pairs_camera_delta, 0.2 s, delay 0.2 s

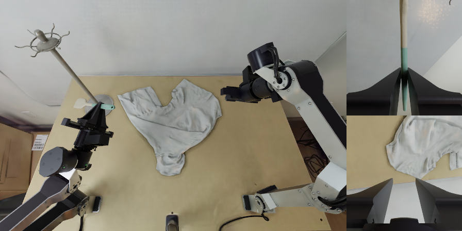R 220 -64 555, -16 8 98, -99 -5 -15, 41. L -238 -32 487, 25 -94 24, -40 -32 -86, 8. Camera 702, 1 -46 -89

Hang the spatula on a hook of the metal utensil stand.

R: position x=+11 y=-2 z=+0 rotation rx=+1.2 ry=+1.0 rz=+1.1 grip=+1 | L: position x=-56 y=-13 z=-17 rotation rx=-0.4 ry=+2.7 rz=-12.1 grip=-8
